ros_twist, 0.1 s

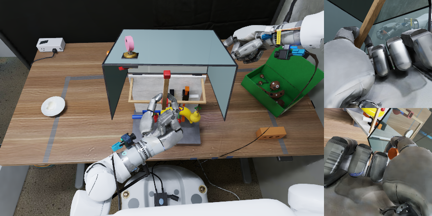R 451 -169 407, -34 60 -73, -89 6 46, 0, tips -53 -161 223, -54 -164 223, -28 -145 132, -7 -147 129, 13 -153 122. L 363 2 381, 81 -10 58, -8 -100 -7, 9, tips -63 157 214, -63 176 216, -33 152 123, -12 153 120, 8 160 113. Camera 33 31 868, 51 -3 -86, -7 -100 0

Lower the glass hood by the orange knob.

right_twist: {linear: {x: 0.000, y: 0.000, z: 0.000}, angular: {x: 0.00, y: 0.00, z: 0.00}}
right_gripper: {position: 0.000}
right_thumb: {thumb_x: 0.000, thumb_y: 0.000, thumb_z: 0.000}
right_index: {index_x: 0.000, index_y: 0.000, index_z: 0.000}
right_middle: {middle_x: 0.000, middle_y: 0.000, middle_z: 0.000}
right_ring: {ring_x: 0.000, ring_y: 0.000, ring_z: 0.000}
right_little: {little_x: 0.000, little_y: 0.000, little_z: 0.000}
left_twist: {linear: {x: -0.026, y: 0.006, z: -0.052}, angular: {x: 0.51, y: -0.48, z: 0.12}}
left_gripper: {position: 0.000}
left_thumb: {thumb_x: 0.000, thumb_y: 0.000, thumb_z: 0.000}
left_index: {index_x: 0.000, index_y: 0.000, index_z: 0.000}
left_middle: {middle_x: 0.000, middle_y: 0.000, middle_z: 0.000}
left_ring: {ring_x: 0.000, ring_y: 0.000, ring_z: 0.000}
left_little: {little_x: 0.000, little_y: 0.000, little_z: 0.000}
